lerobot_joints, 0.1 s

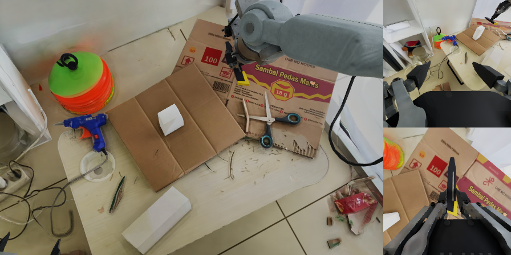R joints 30 67 -92 63 139 -34 32, 659 -142 53, 30 3 -95, 12 -99 0, 20. L joints 123 -65 -71 -136 -32 27 23, 296 337 179, 77 -20 -61, -27 -96 -3, 92. Camera 133 69 990, 37 -7 -93, -18 -98 0
{"right_j1.pos": 29.6, "right_j2.pos": 67.4, "right_j3.pos": -91.7, "right_j4.pos": 63.1, "right_j5.pos": 139.3, "right_j6.pos": -33.8, "right_j7.pos": 32.2, "right_grip.pos": 22, "left_j1.pos": 122.8, "left_j2.pos": -64.5, "left_j3.pos": -70.8, "left_j4.pos": -136.3, "left_j5.pos": -32.5, "left_j6.pos": 26.6, "left_j7.pos": 23.3, "left_grip.pos": 100}

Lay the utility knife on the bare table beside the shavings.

{"right_j1.pos": 33.1, "right_j2.pos": 63.3, "right_j3.pos": -92.0, "right_j4.pos": 77.4, "right_j5.pos": 146.1, "right_j6.pos": -25.8, "right_j7.pos": 41.4, "right_grip.pos": 9, "left_j1.pos": 122.8, "left_j2.pos": -64.5, "left_j3.pos": -70.8, "left_j4.pos": -136.3, "left_j5.pos": -32.5, "left_j6.pos": 26.6, "left_j7.pos": 23.3, "left_grip.pos": 100}
